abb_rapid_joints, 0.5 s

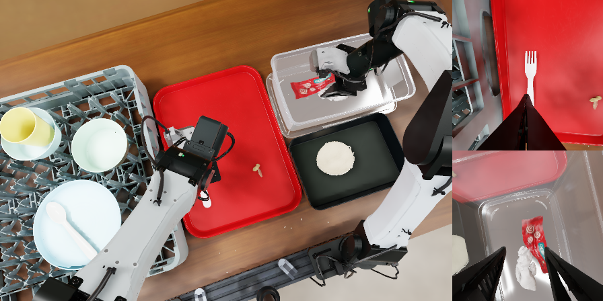R joints -24 124 95 -65 -25 -98, 390 -337 77, 10 44 -89, 96 -28 -3, 59. L joints -39 108 71 -47 -9 -38, 287 36 67, 19 4 -98, 0 -100 -4, 0. Camera 161 -5 751, 21 -7 -97, -33 -95 -1
T_ROB_R: MoveAbsJ [-23.9,124.5,94.8,-65.2,-25.4,-98.3], vmax, fine, tool0;
T_ROB_R: g_MoveTo 59.4;
T_ROB_L: MoveAbsJ [-39.4,107.6,70.7,-46.8,-9.5,-37.6], vmax, fine, tool0;
T_ROB_L: g_MoveTo 0.0;

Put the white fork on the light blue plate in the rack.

T_ROB_R: MoveAbsJ [-24.2,117.9,95.0,-66.3,-26.2,-98.6], vmax, fine, tool0;
T_ROB_R: g_MoveTo 60.2;
T_ROB_L: MoveAbsJ [-39.2,107.2,68.9,-44.9,-9.7,-37.8], vmax, fine, tool0;
T_ROB_L: g_MoveTo 27.1;
